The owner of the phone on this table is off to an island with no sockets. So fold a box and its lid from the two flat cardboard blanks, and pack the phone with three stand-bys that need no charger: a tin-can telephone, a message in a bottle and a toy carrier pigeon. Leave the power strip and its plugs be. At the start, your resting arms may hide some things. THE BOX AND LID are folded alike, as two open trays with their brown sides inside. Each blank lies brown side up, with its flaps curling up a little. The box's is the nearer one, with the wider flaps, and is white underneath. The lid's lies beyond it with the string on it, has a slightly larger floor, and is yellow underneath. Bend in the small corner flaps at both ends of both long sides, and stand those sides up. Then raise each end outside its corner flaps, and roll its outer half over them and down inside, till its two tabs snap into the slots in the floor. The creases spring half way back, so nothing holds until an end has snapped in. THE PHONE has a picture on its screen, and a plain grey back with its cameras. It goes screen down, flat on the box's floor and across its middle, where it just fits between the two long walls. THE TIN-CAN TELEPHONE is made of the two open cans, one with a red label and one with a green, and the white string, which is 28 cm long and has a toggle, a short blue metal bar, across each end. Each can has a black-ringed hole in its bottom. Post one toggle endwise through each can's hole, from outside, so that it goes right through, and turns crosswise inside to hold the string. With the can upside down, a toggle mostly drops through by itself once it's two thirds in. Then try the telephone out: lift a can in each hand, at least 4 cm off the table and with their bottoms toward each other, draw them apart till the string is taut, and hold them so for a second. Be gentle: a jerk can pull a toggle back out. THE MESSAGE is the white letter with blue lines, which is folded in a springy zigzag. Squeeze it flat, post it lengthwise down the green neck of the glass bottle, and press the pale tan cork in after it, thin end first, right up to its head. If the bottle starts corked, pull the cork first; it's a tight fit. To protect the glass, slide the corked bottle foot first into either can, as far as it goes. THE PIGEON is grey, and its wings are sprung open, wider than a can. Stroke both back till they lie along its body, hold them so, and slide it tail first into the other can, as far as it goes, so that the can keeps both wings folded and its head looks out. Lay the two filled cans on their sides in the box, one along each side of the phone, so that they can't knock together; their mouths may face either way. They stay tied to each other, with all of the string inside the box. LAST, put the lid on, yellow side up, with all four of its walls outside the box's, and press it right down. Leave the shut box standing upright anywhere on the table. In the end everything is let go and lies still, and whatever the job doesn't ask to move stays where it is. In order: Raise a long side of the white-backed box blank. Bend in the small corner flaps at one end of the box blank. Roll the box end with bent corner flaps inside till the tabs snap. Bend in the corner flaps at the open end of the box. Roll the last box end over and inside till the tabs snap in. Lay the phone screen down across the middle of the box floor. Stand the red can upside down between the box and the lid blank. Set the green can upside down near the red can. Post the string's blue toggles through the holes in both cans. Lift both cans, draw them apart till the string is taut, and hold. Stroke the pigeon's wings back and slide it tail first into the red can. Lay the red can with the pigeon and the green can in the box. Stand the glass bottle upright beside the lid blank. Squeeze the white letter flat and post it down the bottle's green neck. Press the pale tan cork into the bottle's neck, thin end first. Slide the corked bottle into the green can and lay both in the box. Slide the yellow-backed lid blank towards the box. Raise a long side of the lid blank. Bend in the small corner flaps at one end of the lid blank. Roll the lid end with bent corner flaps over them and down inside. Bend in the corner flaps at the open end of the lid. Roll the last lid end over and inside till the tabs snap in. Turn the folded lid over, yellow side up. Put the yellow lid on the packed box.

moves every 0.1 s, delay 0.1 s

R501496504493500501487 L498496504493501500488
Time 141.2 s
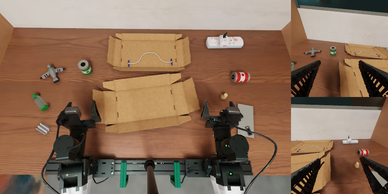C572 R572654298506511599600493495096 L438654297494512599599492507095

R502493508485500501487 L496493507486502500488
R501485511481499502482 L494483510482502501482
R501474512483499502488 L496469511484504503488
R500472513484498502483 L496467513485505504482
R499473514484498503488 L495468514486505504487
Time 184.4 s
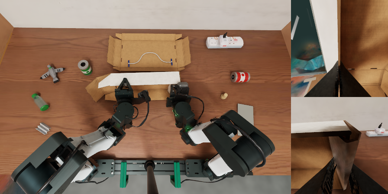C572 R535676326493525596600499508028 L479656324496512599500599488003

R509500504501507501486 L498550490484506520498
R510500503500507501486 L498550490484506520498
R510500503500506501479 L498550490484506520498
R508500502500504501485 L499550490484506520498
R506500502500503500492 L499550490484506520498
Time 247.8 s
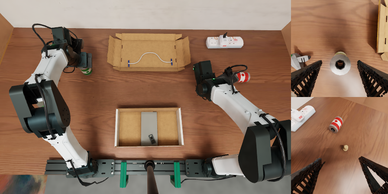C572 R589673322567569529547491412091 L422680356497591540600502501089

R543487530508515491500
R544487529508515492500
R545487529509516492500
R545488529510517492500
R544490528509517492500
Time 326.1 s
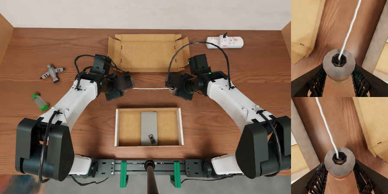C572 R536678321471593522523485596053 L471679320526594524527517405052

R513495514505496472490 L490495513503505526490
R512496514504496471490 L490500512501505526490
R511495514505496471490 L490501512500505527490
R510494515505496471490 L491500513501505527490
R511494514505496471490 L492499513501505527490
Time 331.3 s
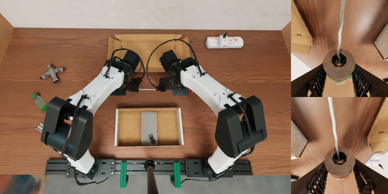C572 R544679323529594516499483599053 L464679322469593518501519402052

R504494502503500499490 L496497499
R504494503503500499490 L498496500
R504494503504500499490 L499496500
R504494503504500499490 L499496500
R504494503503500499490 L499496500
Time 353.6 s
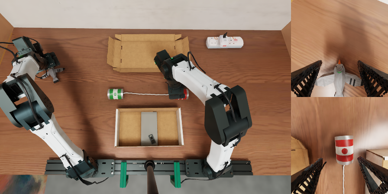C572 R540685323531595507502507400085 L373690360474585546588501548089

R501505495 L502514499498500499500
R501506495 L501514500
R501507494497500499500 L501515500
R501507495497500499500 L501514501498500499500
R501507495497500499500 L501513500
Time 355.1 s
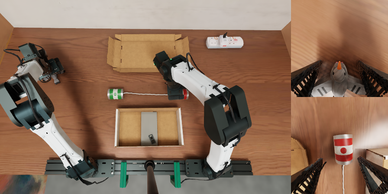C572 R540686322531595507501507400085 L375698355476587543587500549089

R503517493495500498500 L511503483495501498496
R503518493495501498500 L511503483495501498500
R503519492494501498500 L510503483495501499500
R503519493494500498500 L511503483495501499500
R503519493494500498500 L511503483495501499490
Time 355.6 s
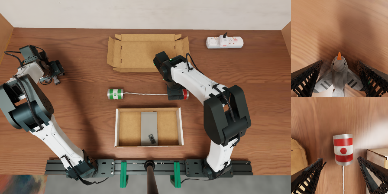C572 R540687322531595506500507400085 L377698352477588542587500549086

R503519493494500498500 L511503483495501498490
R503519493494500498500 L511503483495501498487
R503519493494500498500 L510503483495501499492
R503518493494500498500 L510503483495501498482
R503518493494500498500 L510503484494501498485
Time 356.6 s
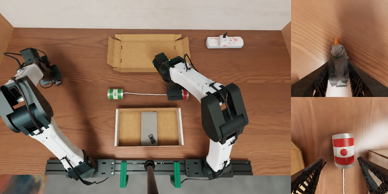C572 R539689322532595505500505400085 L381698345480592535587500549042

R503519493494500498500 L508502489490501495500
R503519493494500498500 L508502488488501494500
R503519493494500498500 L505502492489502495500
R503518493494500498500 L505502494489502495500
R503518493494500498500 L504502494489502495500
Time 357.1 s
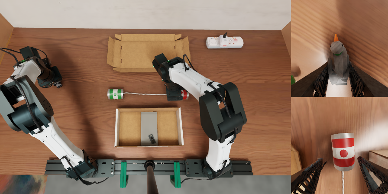C572 R540691322532595504500504400085 L384699339489597520587500549042

R503517493495500498500 L502501497493502497500
R503516494495500498500 L502501498493502497500
R503516493495500498500 L503501496492502497500
R503516493495500498500 L502501497493502497500
R503517493494500498500 L502501496493502497500
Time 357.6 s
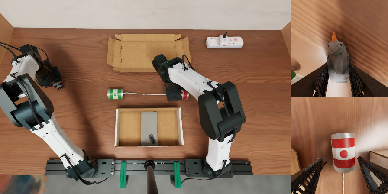C572 R540692322532595504500504400085 L386699336495600509587500549042

R503517493494500498500 L503501495492502497500
R503517493494500498500 L502501496493502497500
R503515494495500498500 L501500499495502499500
R503514494495500498500 L499500501498502500500
R503514494495500498500 L499500502
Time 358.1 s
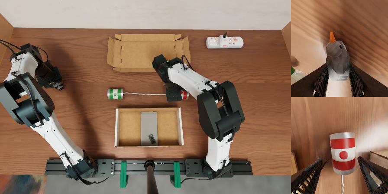C572 R540693322533594503500503400085 L387699334499600501587500549042

R502514494495500498500 L499500502
R502513494496500498500 L499500502
R502513495496500499500 L499500502
R503513494496500498500 L499500502
R503513494496500498500 L499500502
R503513494495500498500 L500500502
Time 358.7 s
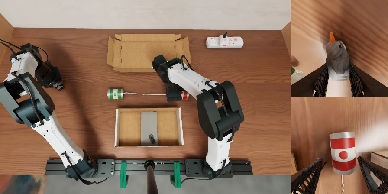C572 R540693322533594503501503400085 L387699334500600500587500549042

R503513494495500498500
R503513494496500498500
R503513495496500499500
R503513494495500498500
R503513494495500498500
R503513494495500498500
R503513495496500499500
R503513495496500499500
R503512494495500498500
R503512493495500498500
R503512494496500498500
R503513495496500499500
R503513494495500498500
R503512493495500498500
R503512494495500498500
R503513495496500499500
R503515494495500498500
R504518491494500498500
R504518491493500498500
R504514492495500498500
R503510494496500499500
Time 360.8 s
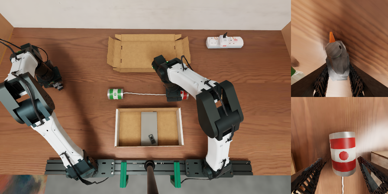C572 R540694322533594502501502400085 L387699334500600500588500548042

R503509494496500499500
R503510494496500499500
R503510494496500499500
R503509494496500499500
R503509494496500499500
R503510494496500499500
R503510495496500499500
R503509494496500499500
R503510494496500499500
R503510495496500499500
R503510494496500499500
R503509494496500499500
R503509494496500499500
R503510494496500499500
R503510495496500499500
R503509494496500499500
R503509494496500499500
R503510495496500499500
R503510495496500499500
R503510495496500499500
R503509495496500499500
R503509494496500499500
R502509495497500499500
R502509495497500499500
R503509495496500499500
R503512493495500498500
R504514492494500498500
R503511494496500499500
R502507496
R502506497
R502506497
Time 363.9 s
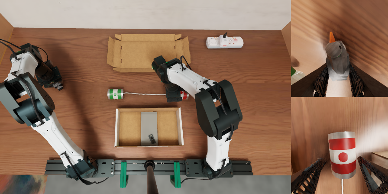C572 R540695321534594502501501400085 L387699334500600500588500548042

R501506497
R501506497
R501506497
R501506497
R501506497
R501506497
R501504498
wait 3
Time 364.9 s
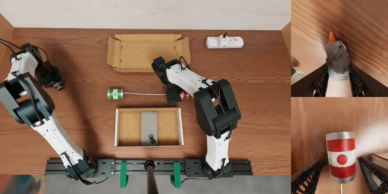C572 R540696321534594500501500400085 L387699334500600500588500548042

R500501500500500501460 L500500500500500500478
R500501500500500501460 L500500500500500500478
R499501500500500501476 L500500500500500499483
R499501500500500501488 L500500500500500499484
R499501500500500501489 L500500501500500500484
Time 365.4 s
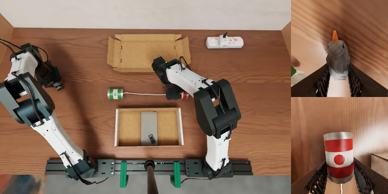C572 R540696320534594500500499400052 L387699334499600500588501548037

R499501500500500501489
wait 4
R498480501502497501490 L504484502501501499490
R497459501504495501490 L508468503502502498490
R493455505509489502490 L513458506507504497490
R486453514517483504490 L517451512512505497490
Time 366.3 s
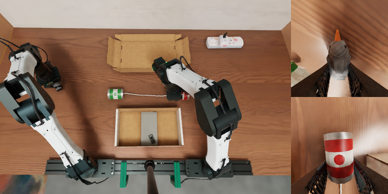C572 R541694319535594498502497400052 L387697332501600496588501548037

R484463515520478503490 L526448514517507495490
R489475507518477499490 L535445514520509494490
R493482504516477497490 L541452512521510492490
R495483504516477496490 L543459512521511491490
R494480506517477496490 L544464509520511489490
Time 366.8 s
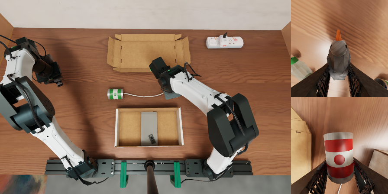C572 R532686324521593530529523407052 L396685336506599513591489541036

R494479506518477496490 L544465509520511489490
R494480506518477496490 L545463509520511489490
R494481505517477496490 L545461509521512489490
R493482504517477495490 L546461509521512489490
R492483503517477496490 L546461508521512489490
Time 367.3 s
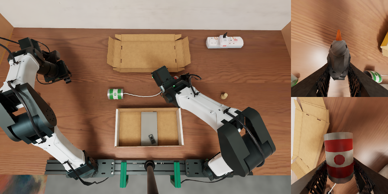C572 R527683328506583555551544427052 L409679339518594530592473528036

R490483502517477496490 L546462507521512489490
R489484502516477497490 L547462506521512489490
R487484502516477497490 L546461504521512489490
R486485501516476498490 L547461503520512489490
R487485501516476498490 L547461503520512489490
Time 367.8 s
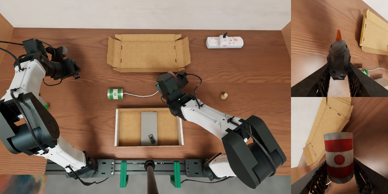C572 R523681330490570571566557452052 L421673342529584545591462513036

R487485501516476498490 L547462502520512488490
R487485502516476498490 L547462501519511487490
R487486502516476499490 L547462499519511487490
R486488501516476499490 L547461499518511487490
R485493500515476498490 L547461497518511487490
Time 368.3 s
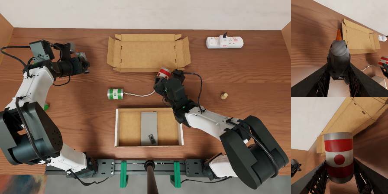C572 R517676333467552579574566487052 L434665346542570558588453493036

R485498499514475497490 L546462496517511487490
R484499498514475497490 L546463494517512487490
R484497498515475498490 L545464493516512487490
R482497497515474499490 L545464492516512487490
R483497496515474499490 L545464491515512487490
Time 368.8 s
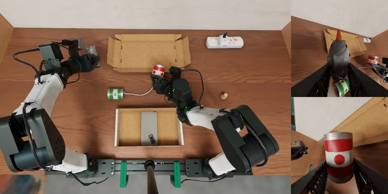C572 R512674335445535576572566522052 L448657350554551567581448473036

R482496496515474499490 L545465490515512488490
R481491497516474500490 L544465489514513488490
R479486500518474501490 L542467488514513488490
R479481503520474502490 L541467488514513488490
R479482502520474502490 L541471487512513489490
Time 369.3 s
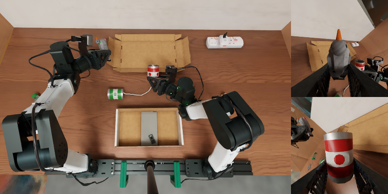C572 R506675336423521560559559555052 L463646353567526569571450450036

R481484501520474502490 L541476487510513489490
R481484500520474502490 L540482489509512490490
R482484499519474502490 L538488490507512490490
R483484498519475502490 L536491490506512490490
R488486497515481502490 L526495489503509493490
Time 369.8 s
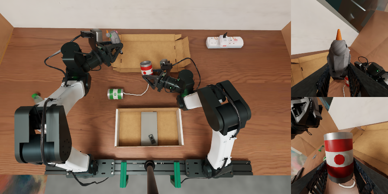C572 R500672338409509540539549578052 L476637354576505565560456433036

R490487497514482502490 L523498489502509494490
R490487499514483502490 L522496489504508495490
R491486501514484502490 L522497489504508496490
R493485501512487501490 L519500489502507497490
R495484501509490501490 L514500489502506498490
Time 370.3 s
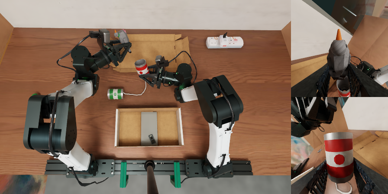C572 R495670338402502521520537591052 L484635354580495559552457426036

R496484502508493501490 L512500489502505498490
R496486503506494501490 L511501489502505498490
R496488504505495501490 L512502489501505499490
R496488505505495501490 L511504489501504499490
R497489504504496500490 L510502489501504499490
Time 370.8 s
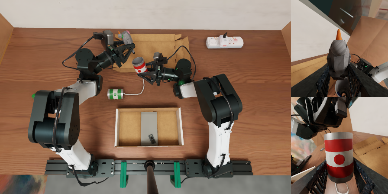C572 R493666339401500513512531594052 L488636353582491556548459423036

R498491503504497500490 L507501489501503499490
R499491502504498500490 L505501490
R499491503504499501490 L504500491
R499491503504499501490 L504500491
R499491503504499501490 L504500491
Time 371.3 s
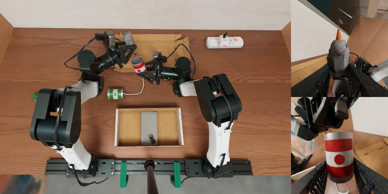C572 R492666339401500510510531595052 L489637353583489555547459422036

R499491503503499501490 L504500491
R500491503503499501490 L503500491
R499491503503500501490 L503500492
R499491503503500501490 L503498493
R500491503503500501490 L503497494
R500491503503500501490 L503497494
R499491503503500501490 L502497494
R500491503503500501490 L502497494
R500492503503500501490 L502497494
R500492503503500501490 L502497494
R500491503503500501490 L502497494
R500491503503500501490 L502496494
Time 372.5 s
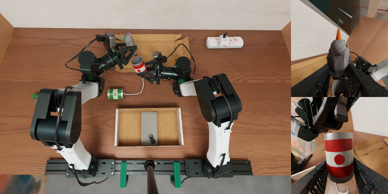C572 R492666339400500510509531595052 L489638352583490555547458422036

R499491503503500501490 L502495495
R499492503503500501490 L501494496
R500492503503500501490 L501493496
R500491503503500501490 L501493496
R500491503503500501490 L501493496
R500492503503500501490 L501494496
R500491503503500501490 L501493496
R500491503503500501490 L501493497
R499489504504500501490 L501490495
R499487504505500501490 L501488494502502501490
R499489504504500501490 L501490495
R499492503503500501490 L501492497502501500490
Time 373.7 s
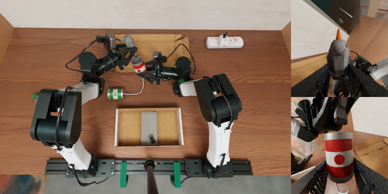C572 R492666339400500510509530595052 L490639352583491555546457422036

R500492503503500501490 L501492498
R499491503503500501490 L501493498
R500491503503500501490 L501493497
R500491503503500501490 L501493497
R499491503503500501490 L501493497
R499492503503500501490 L501493497
R500491503503500501490 L501493497
R500491503503500501490 L501493497
R499491503503500501490 L500494498
R499492503503500501490 L500494498
R500491503503500501490 L500495499
R500491503503500501490 L500496499
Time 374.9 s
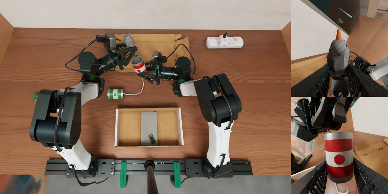C572 R492666339400500510509530595052 L490638351583490555546458422036

R500492503503500501490 L500497499
R499492503503500501490 L500497499
R499492503503500501490 L500497499
R499491503503500501490 L500497499
R500491503503500501490 L500497499
R500491503503500501490 L500497500
R499491503503500501490 L500498500
R499491503503500501490
R500491503503500501490
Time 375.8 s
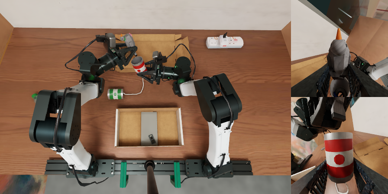C572 R492666339400500510509530595052 L490637351583490554546459421036

R500491503503500501490
R499492503503500501490
R499492503503500501490
R500491503503500501490
R500492503503500501490
R499489504504500501490 L500499500
R499487504504500501490 L500498499
R499489504504500501490 L500499500
R500491503503500501490 L500501501
R500492503503500501490 L500503501
R500491503503500501490 L500503501
R500491503503500501490 L500503501
R500492503503500501490 L500503501
R500492503503500501490 L500503501
R500492503503500501490 L500503501
R500491503503500501490 L500503501
R500491503503500501490 L500503501
R499492503 L500502501
R500492503 L500502501
R500492503 L500502501
R500492503 L500502501
R500492503 L500502501
R500492503 L500502501
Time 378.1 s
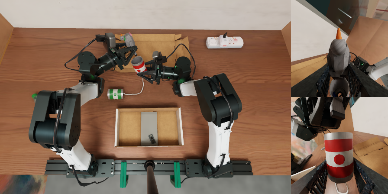C572 R492665339400500510509530595052 L490636351583489554546459421036

R500493502 L500502501
R500495501 L500502501
R500496501 L500502501
R500497501 L500502501
R500497501 L500502501
R500497500 L500502501
R500497500 L500502501
R500497500 L500502501
R500497500 L500502501
R500497500
